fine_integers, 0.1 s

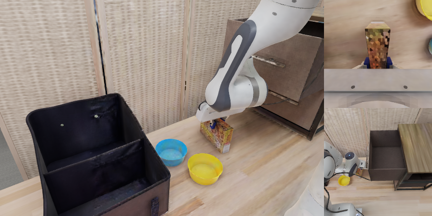R 421 -49 91, 17 -3 -98, 15 99 -1, 29. Camera -69 515 588, 73 -46 -51, -53 -85 1
42127,-4915,9060,2176,29565,-304,2930

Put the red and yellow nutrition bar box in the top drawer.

41937,-4697,13042,2926,29549,-225,2742
